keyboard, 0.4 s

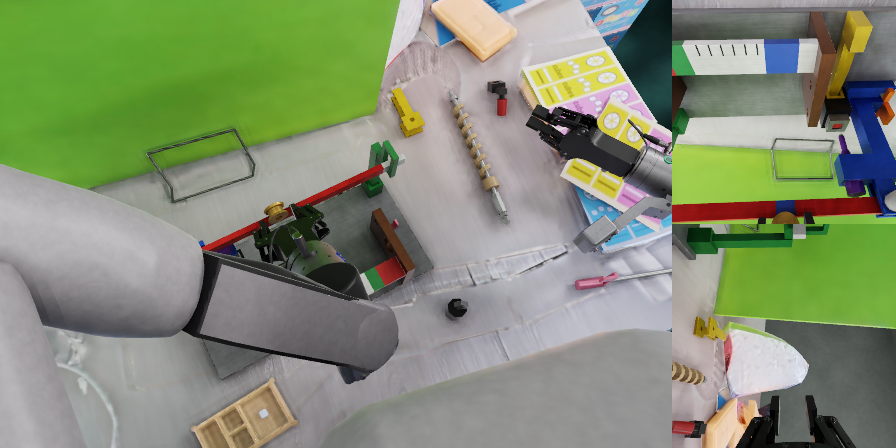R 288 760 429, -84 3 54, -3 -100 2, 23. L -70 734 265, -32 72 62, -89 0 -46, 36. Camera 928, 0 94 34, 100 0 0

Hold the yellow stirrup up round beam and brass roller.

R> d26 r1 w31 i2 q2 l8 z6 L> d8 r21 s18
